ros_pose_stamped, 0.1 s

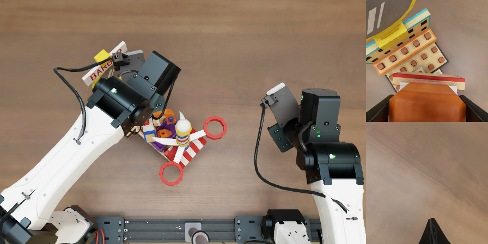R 258 -247 201, 57 -1 -82, 45 -83 32, 0. L 306 92 220, 48 10 -87, 23 -97 1, 56. Camera 32 -2 896, 29 -1 -96, 0 -100 1
right_pose: {position: {x: 0.2575, y: -0.2468, z: 0.2013}, orientation: {x: 0.914, y: 0.274, z: 0.285, w: 0.089}}
right_gripper: {position: 0.0000}
left_pose: {position: {x: 0.3064, y: 0.0921, z: 0.2202}, orientation: {x: -0.961, y: -0.116, z: -0.251, w: 0.023}}
left_gripper: {position: 0.0563}

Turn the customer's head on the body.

right_pose: {position: {x: 0.2574, y: -0.2467, z: 0.2011}, orientation: {x: 0.914, y: 0.274, z: 0.285, w: 0.089}}
left_pose: {position: {x: 0.3061, y: 0.0912, z: 0.2237}, orientation: {x: -0.964, y: -0.026, z: -0.264, w: -0.010}}
left_gripper: {position: 0.0555}
